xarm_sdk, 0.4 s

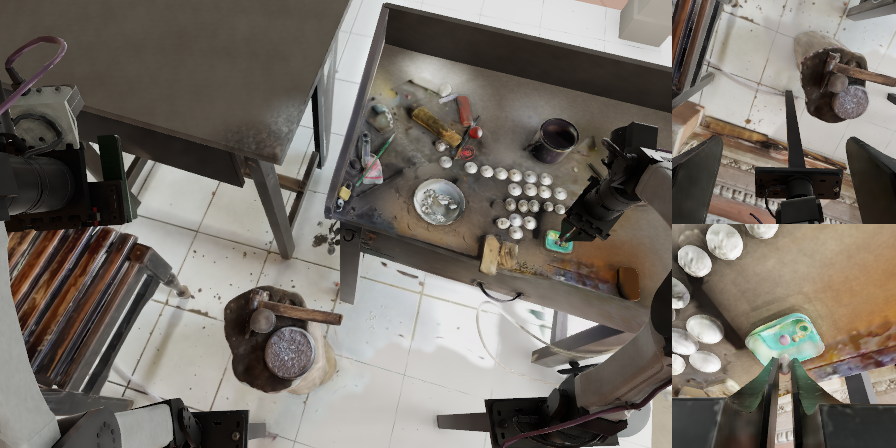R 331 -407 45, 12 -10 -99, -71 -71 -1, 8. L 274 356 324, 49 0 -87, 3 -100 1, 87. Camera 17 58 839, 40 -2 -91, -4 -100 0
right.set_servo_cartesian([330.5, -407.1, 44.6, -179.1, -9.3, -45.1])
right.set_gripper_position(80)
left.set_servo_cartesian([274.3, 356.1, 324.3, 179.1, -29.6, 2.2])
left.set_gripper_position(850)

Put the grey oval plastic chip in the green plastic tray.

right.set_servo_cartesian([335.2, -401.7, 26.3, -180.3, -6.9, -43.6])
right.set_gripper_position(178)
left.set_servo_cartesian([274.2, 356.1, 324.3, 179.1, -29.6, 2.2])
